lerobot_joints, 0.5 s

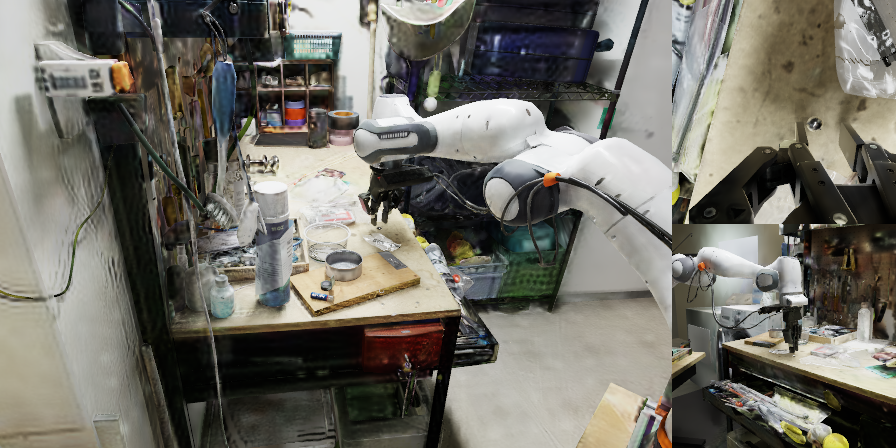R joints -13 58 -10 -48 10 111 -4, 774 -251 30, 7 -3 -100, 30 95 0, 33. Camera 74 631 564, 63 -64 -44, -71 -70 1
{"j1.pos": -13.2, "j2.pos": 58.1, "j3.pos": -10.0, "j4.pos": -47.9, "j5.pos": 9.9, "j6.pos": 110.8, "j7.pos": -4.1, "grip.pos": 37}

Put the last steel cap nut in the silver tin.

{"j1.pos": -13.4, "j2.pos": 59.0, "j3.pos": -9.8, "j4.pos": -48.9, "j5.pos": 10.1, "j6.pos": 112.7, "j7.pos": -4.4, "grip.pos": 37}
